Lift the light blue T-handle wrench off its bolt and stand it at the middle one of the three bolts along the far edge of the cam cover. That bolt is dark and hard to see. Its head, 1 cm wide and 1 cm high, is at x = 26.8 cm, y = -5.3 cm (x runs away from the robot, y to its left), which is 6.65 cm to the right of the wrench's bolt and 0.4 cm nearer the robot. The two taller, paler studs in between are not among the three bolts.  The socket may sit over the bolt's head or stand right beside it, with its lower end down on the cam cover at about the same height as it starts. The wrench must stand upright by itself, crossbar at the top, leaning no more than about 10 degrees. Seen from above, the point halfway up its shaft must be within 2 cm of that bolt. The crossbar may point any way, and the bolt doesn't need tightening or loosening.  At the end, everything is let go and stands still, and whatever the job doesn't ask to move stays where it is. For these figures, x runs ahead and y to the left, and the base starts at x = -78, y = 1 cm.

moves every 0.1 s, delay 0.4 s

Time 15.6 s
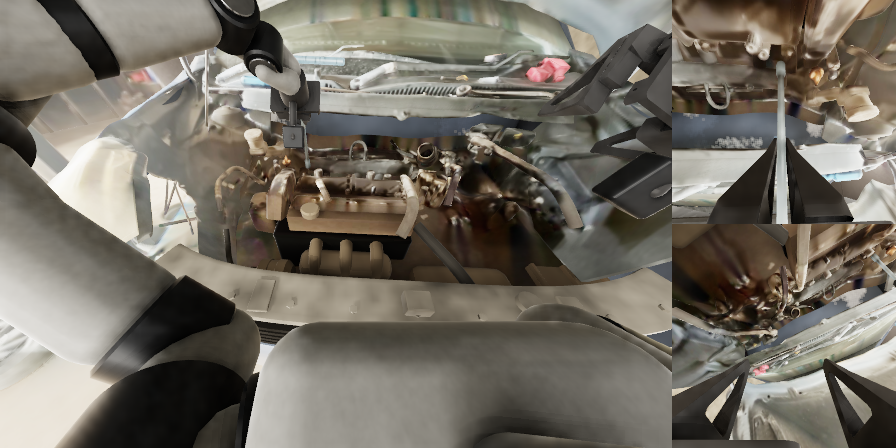C547 R576526317497561579412461526089e619558232 L482548382501573569400499501010e428513281

L503494496506498499491
L502493496505498499491
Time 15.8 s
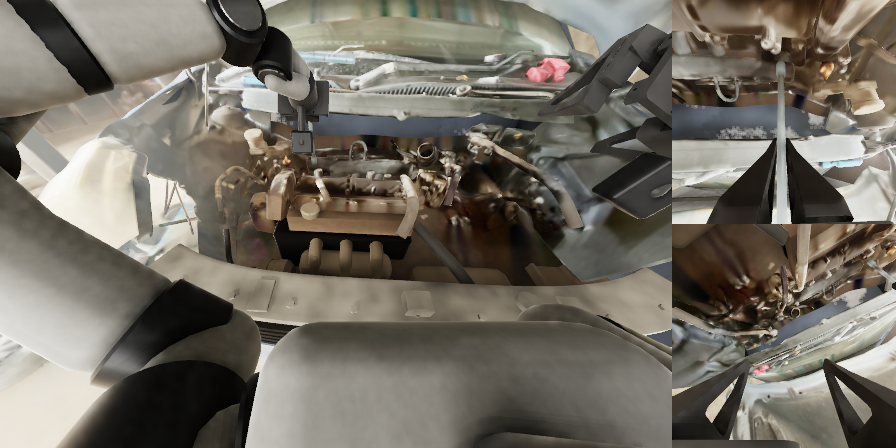C547 R576526317497561579412461526089e619558232 L487547379501566575400500502010e426516279

L501493495506498499491
L503495493505499499491
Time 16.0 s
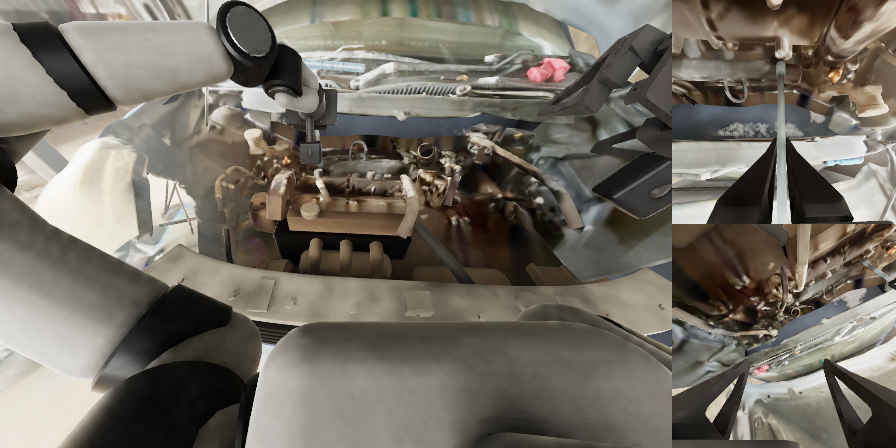C547 R576526317497561579412461526089e619558232 L490549376501563578400500501010e424518278

L501496496504498499491e497497495
L499493499504498499491e498495495
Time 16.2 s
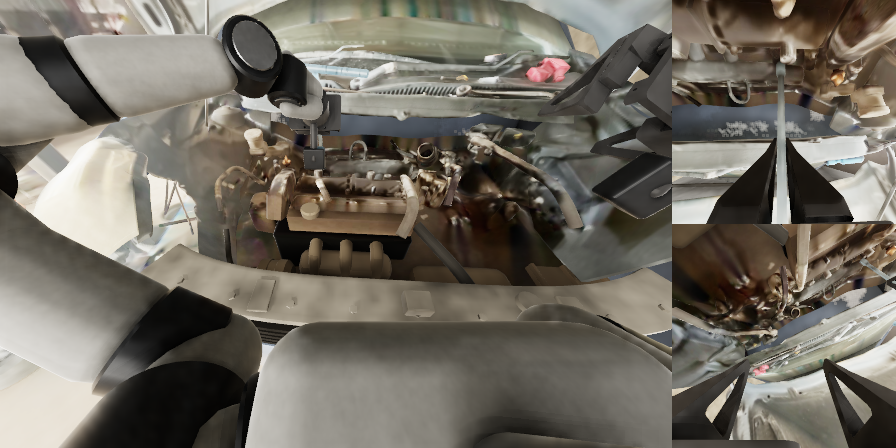C547 R576526317497561579412461526089e619558232 L491549375501561580400501501010e423519277

L499491498505499499491
L499492498505498499491
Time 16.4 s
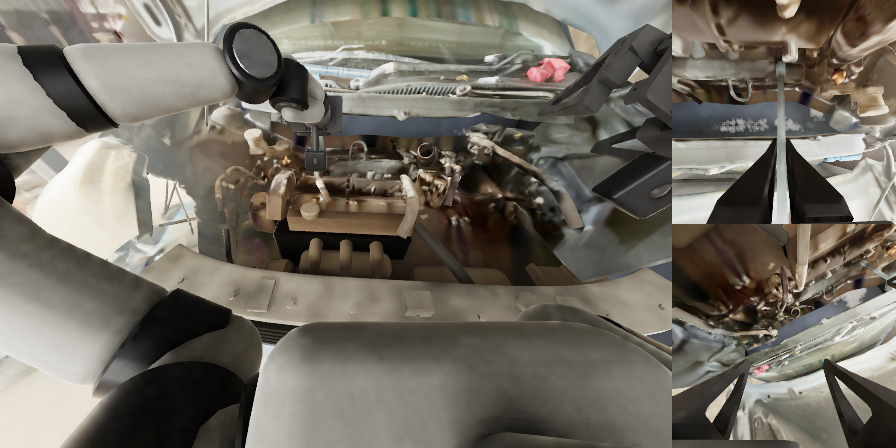C547 R576526317497561579412461526089e619558232 L492550373502560580400500502010e423519277

L499493499504498499491
L499494500503499499491
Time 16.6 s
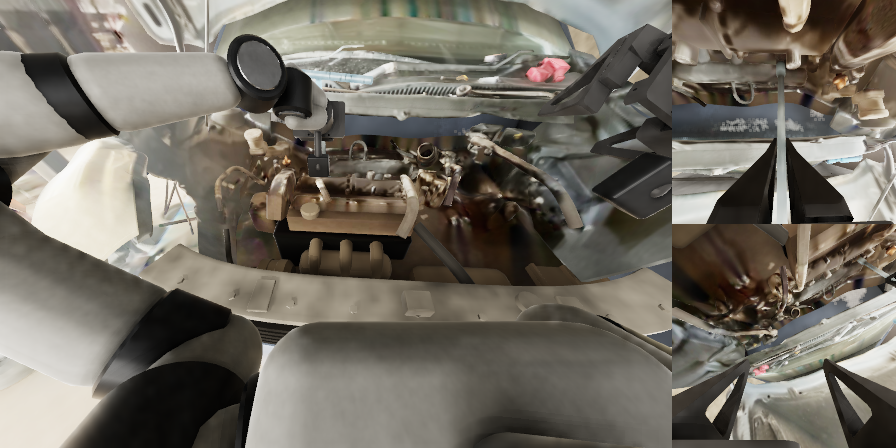C547 R576526317497561579412461526089e619558232 L492552373501559580400500501010e422519276

L497493502502499499491
L498492502502498499491
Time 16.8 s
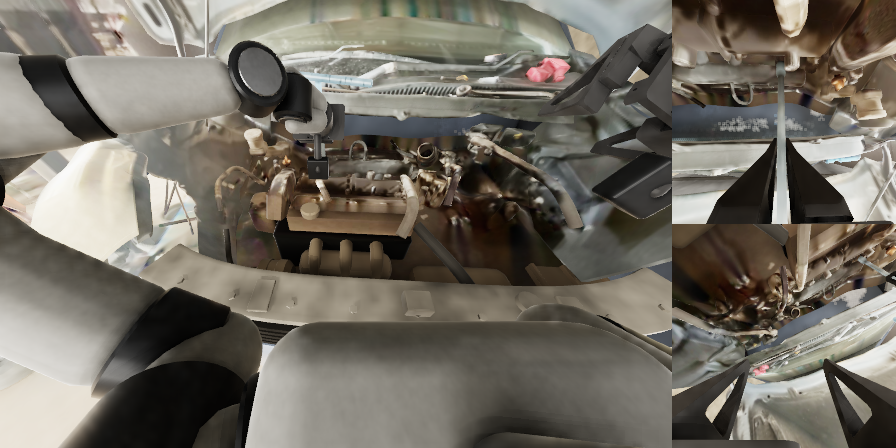C547 R576526317497561579412461526089e619558232 L492552372501558582400501501010e422519276

L498491502503498499491
L498491502503499499491
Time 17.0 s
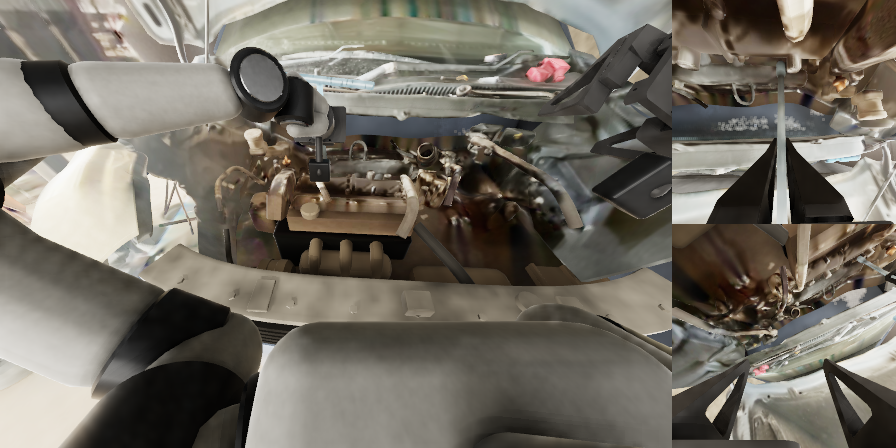C547 R576526317497561579412461526089e619558232 L493553372501557582400500501010e422520275

L498492502
L498491501
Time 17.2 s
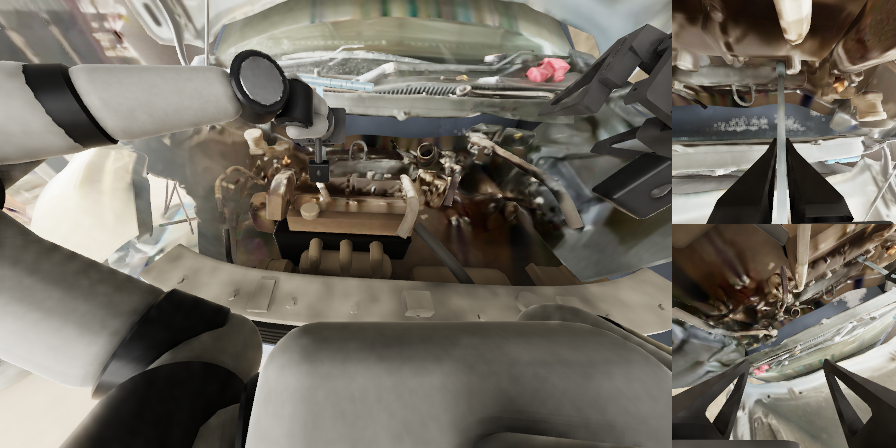C547 R576526317497561579412461526089e619558232 L493553372501558582400500501010e422520275

L498491501
L498492501e500495498
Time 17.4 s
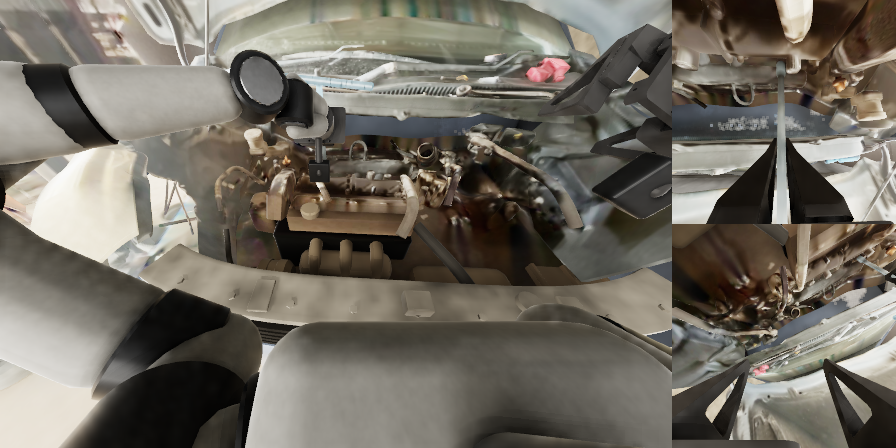C547 R576526317497561579412461526089e619558232 L493553372501557582400501501010e422520275

L499492501
L499489502
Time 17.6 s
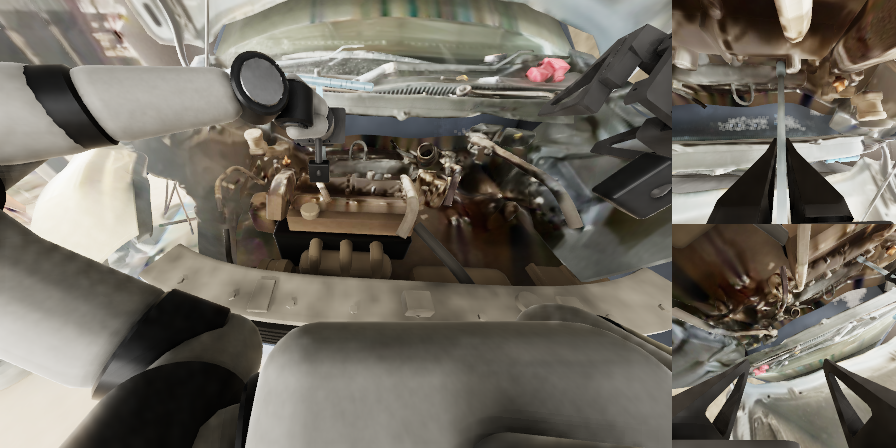C547 R576526317497561579412461526089e619558232 L492552372501557582400501501010e422520275

L500489502
L500490502
L500490502
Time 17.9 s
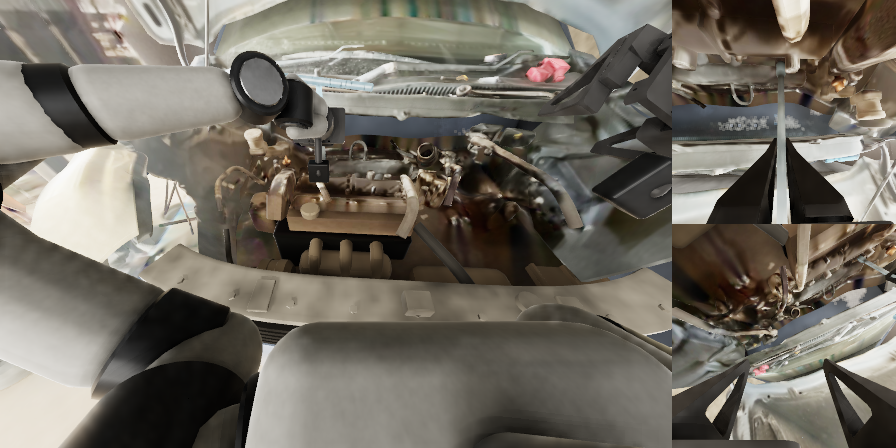C547 R576526317497561579412461526089e619558232 L492553372500557582400500500010e422519275

L500490502
L500489500
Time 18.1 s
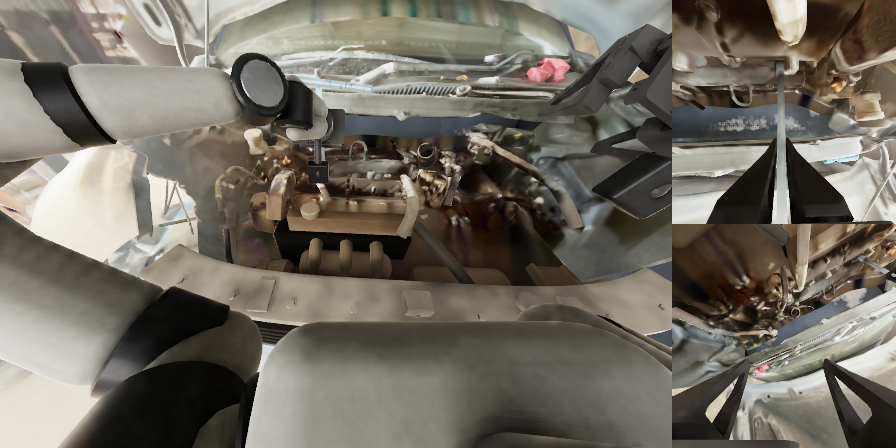C547 R576526317497561579412461526089e619558232 L492553372500557582400500500010e422519275

L501489499503500500491
L501493500
L502496501
L501497502
L501499502
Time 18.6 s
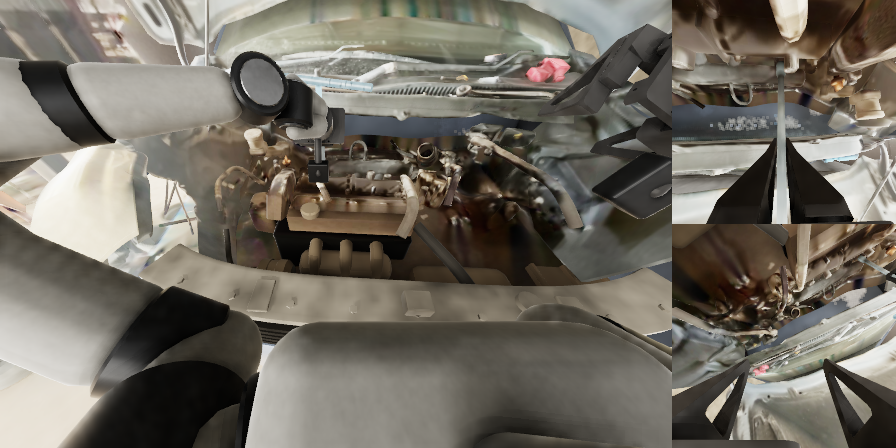C547 R576526317497561579412461526089e619558232 L492552372500556583400500500010e422519275

L501500502
L501500502
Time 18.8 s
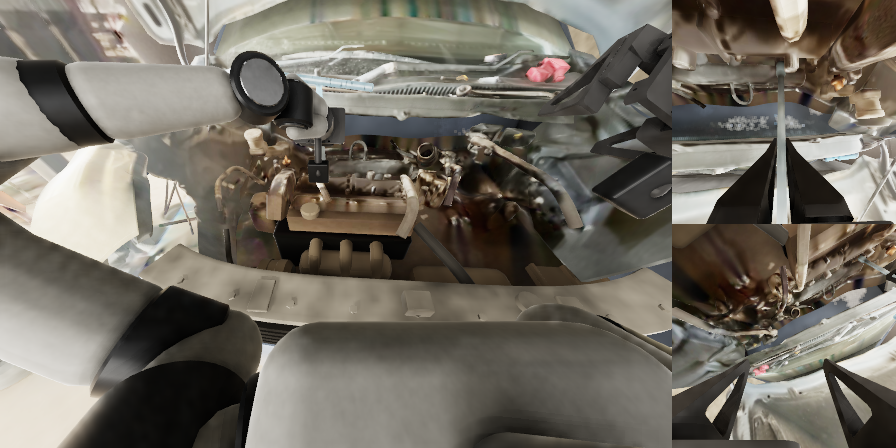C547 R576526317497561579412461526089e619558232 L492552371500556583400499501010e422519275

L501499501
L501498501
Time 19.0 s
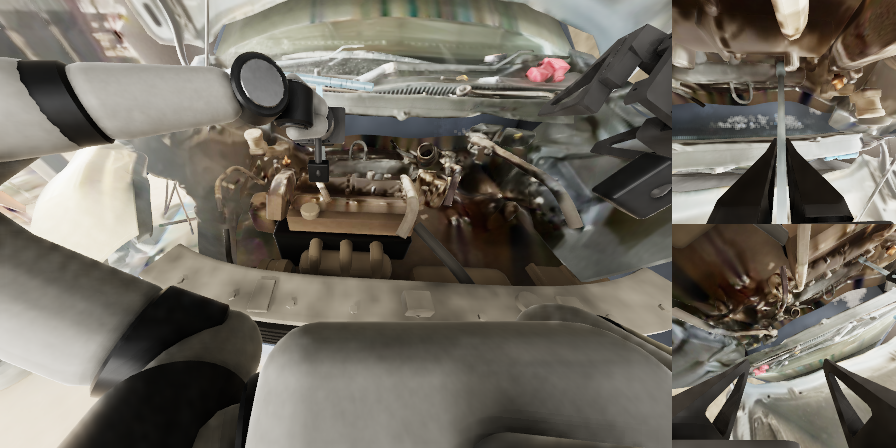C547 R576526317497561579412461526089e619558232 L492552372500555583400500500010e422519275

L501498501
L500498501
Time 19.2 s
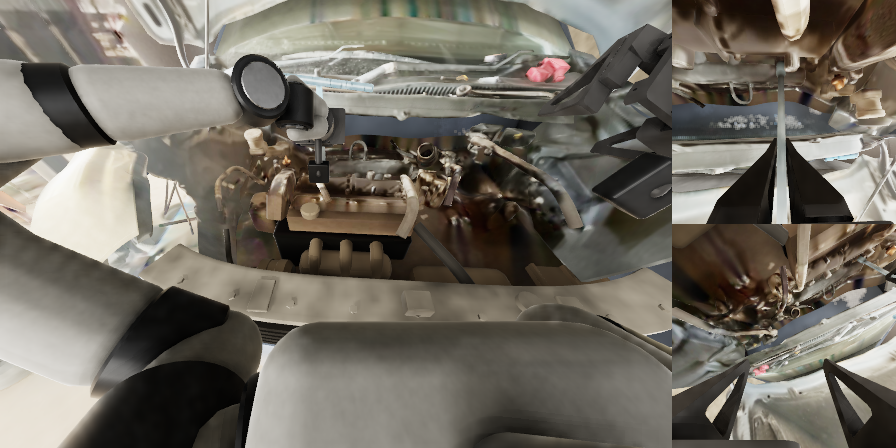C547 R576526317497561579412461526089e619558232 L492552372500555583400499500010e422519275

L500498501
L501498501
L500498501
L500498501
L500498501
L501498501
L501498501
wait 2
L501501500
L502503500
L502505500
L501506500
L500505500
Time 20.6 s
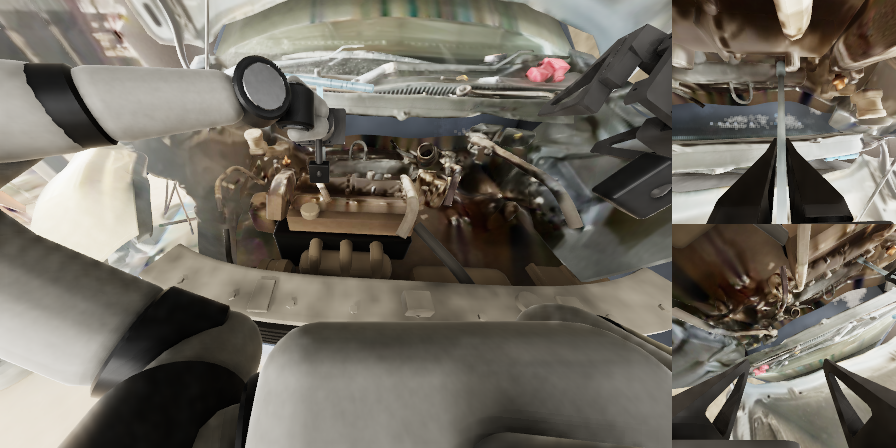C547 R576526317497561579412461526089e619558232 L492552372500555584400500500010e422519275

L500504500
L500504501
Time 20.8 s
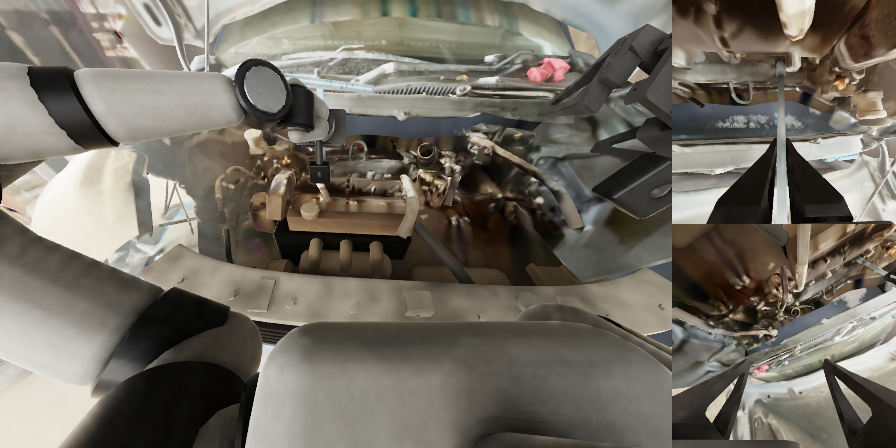C547 R576526317497561579412461526089e619558232 L493553372500555584400500500010e422519276

L500504502
L500504502
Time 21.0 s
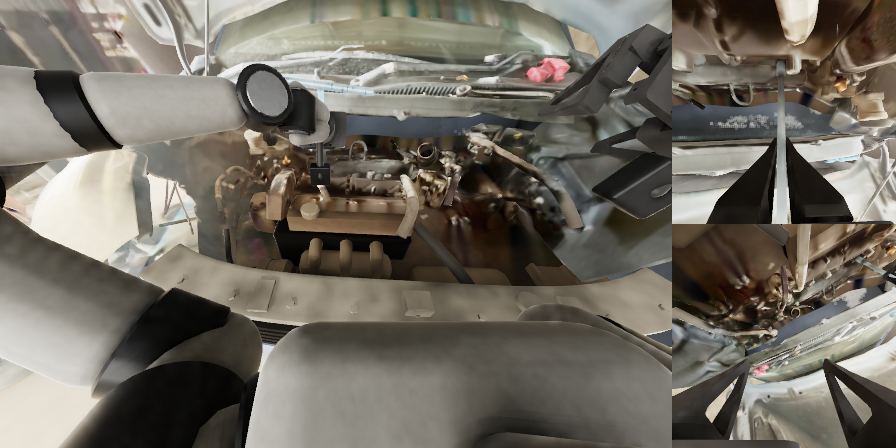C547 R576526317497561579412461526089e619558232 L493554372500555584400500500010e422520276

L500503503
L500503503
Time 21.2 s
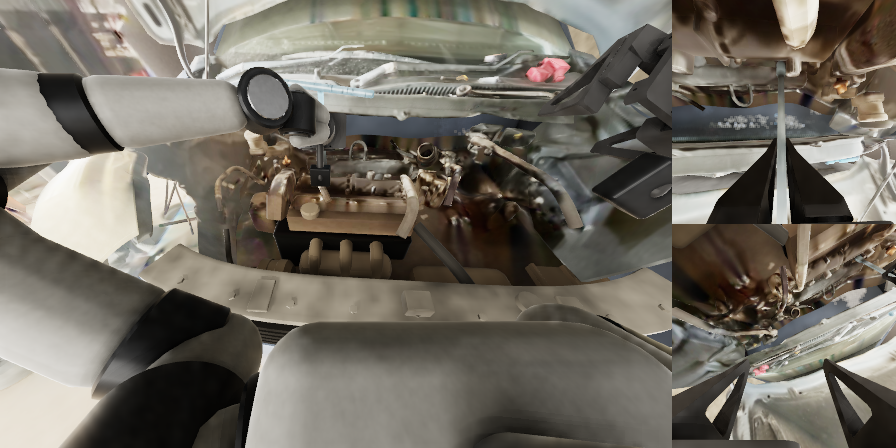C547 R576526317497561579412461526089e619558232 L493555372500555584400500500010e422520276

L500502504
L499502503
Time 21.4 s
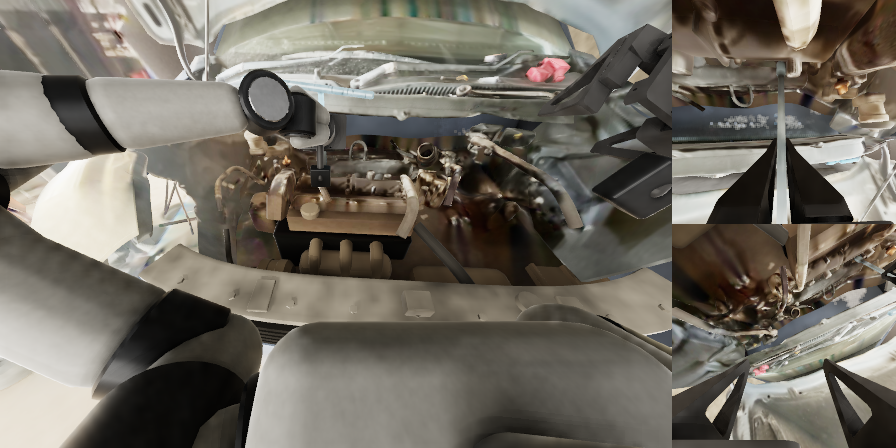C547 R576526317497561579412461526089e619558232 L493555373500554584400500501010e422520276

L499502503
L499503502e502494501
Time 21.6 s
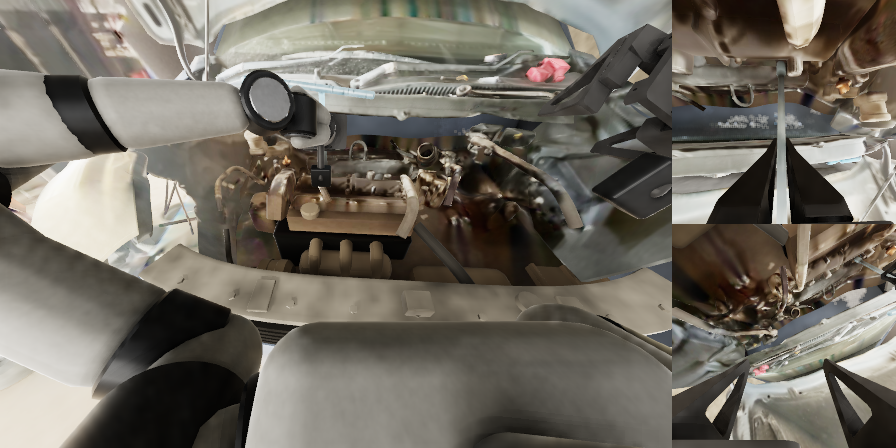C547 R576526317497561579412461526089e619558232 L493555373500554584400499501010e422520276

L499503502e502494501
L499504500
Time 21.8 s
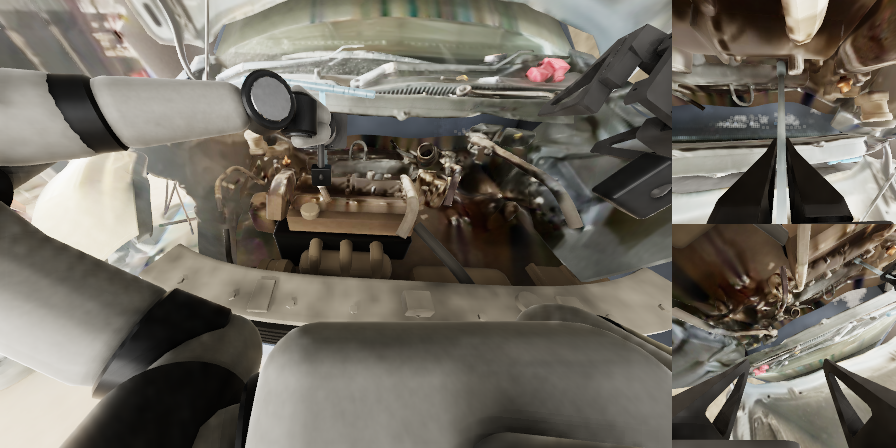C547 R576526317497561579412461526089e619558232 L493555374501554584400500501010e422520277

L501504499
L501503499
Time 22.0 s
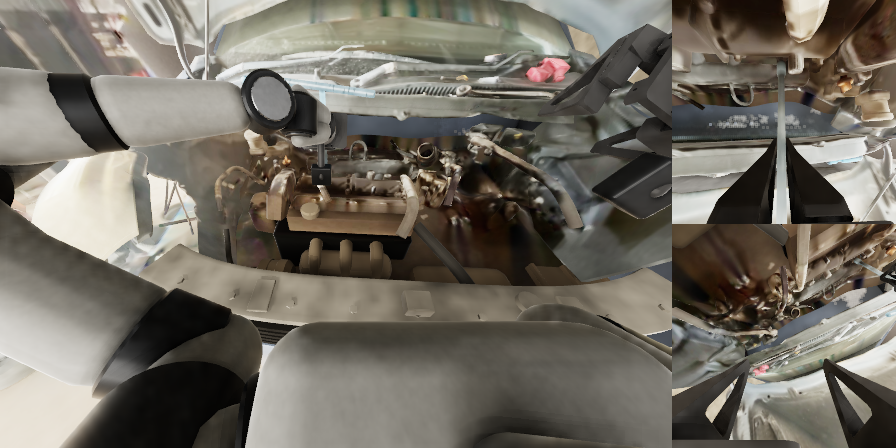C547 R576526317497561579412461526089e619558232 L493554374501553585400500501010e422519277

L501502499
L501503498
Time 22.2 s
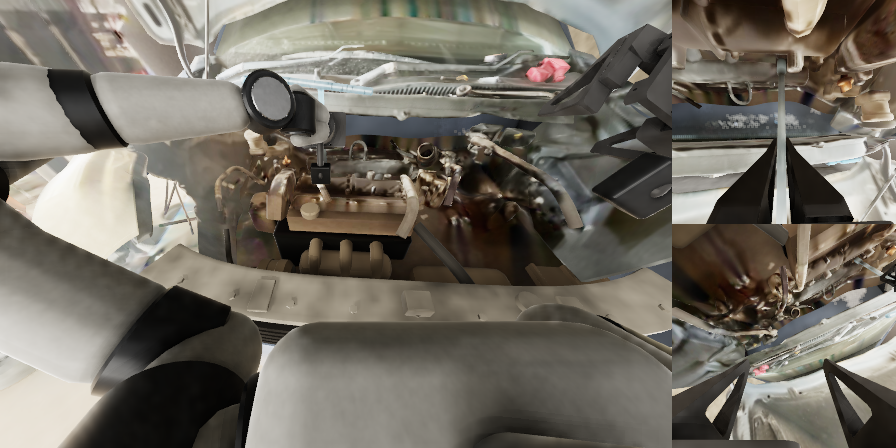C547 R576526317497561579412461526089e619558232 L493555375500554584400500500010e423518277

L501503498
L500502499
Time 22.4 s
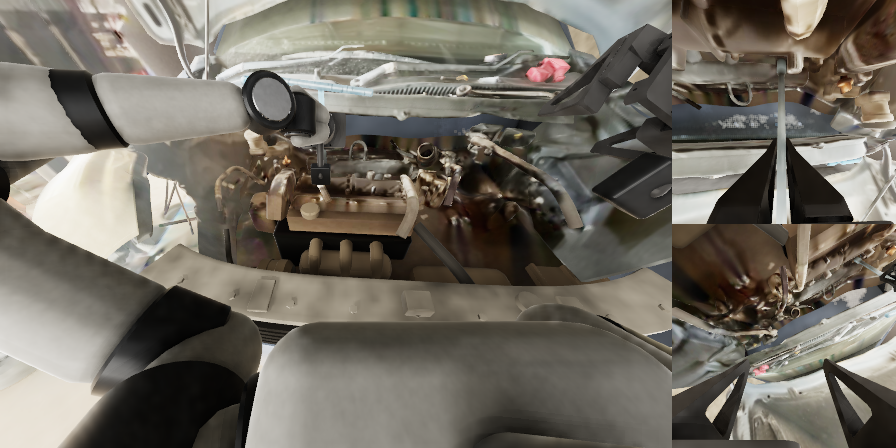C547 R576526317497561579412461526089e619558232 L493555375500554584400500500010e423518277

L500503499
L500503499
L501503498
L501502498
L500502499
L500503504497500500491
L501502508495500499491
L501502512491501500491
L501503512489501501491
L501504507492500501491
L501505505493500501491
